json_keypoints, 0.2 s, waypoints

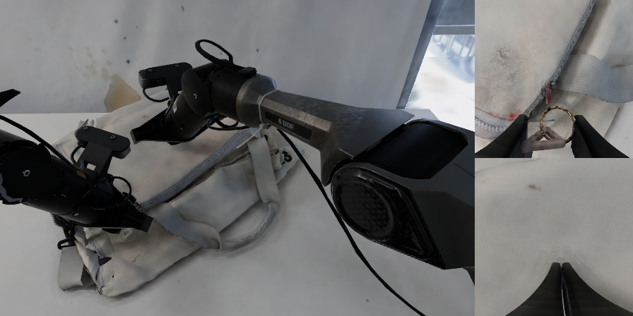R 491 100 131, 53 43 -73, 55 -83 -8, 0. L 325 151 104, 47 -18 -87, -41 -91 -4, 33. Camera -5 -26 484, 77 0 -64, 0 -100 -1
{"right": {"points": [427.6, 49.3, 218.7, 485.6, 108.6, 131.5, 496.7, 92.0, 129.8]}, "left": {"points": [268.9, 172.7, 207.5, 314.3, 127.3, 102.6, 336.1, 175.7, 104.6]}}

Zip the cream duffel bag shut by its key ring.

{"right": {"points": [427.6, 48.3, 219.4, 486.4, 106.2, 131.7, 497.3, 89.5, 130.3]}, "left": {"points": [268.8, 172.8, 207.4, 321.0, 142.4, 103.2, 329.2, 160.6, 103.9]}}
